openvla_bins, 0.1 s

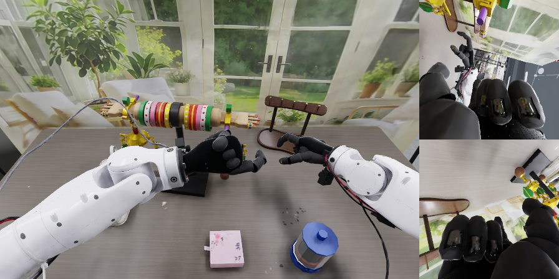R 234 51 713, -82 36 46, -13 65 -75, 57, tips -35 -117 209, -21 -183 206, -10 -117 108, 4 -115 106, 15 -113 97. L 74 32 523, 53 1 85, 80 -34 -49, 58, tips -35 124 201, -17 185 195, -8 129 111, 4 125 96, 20 119 86. Camera 690, -1 -73 -68

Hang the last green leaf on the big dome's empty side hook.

128 128 128 128 128 128 156 128 128 128 128 128 128 128 128 128 128 128 128 128 128 128 128 128 128 128 128 128 166 128 128 128 128 128 128 128 128 128 128 128 128 128 128 128
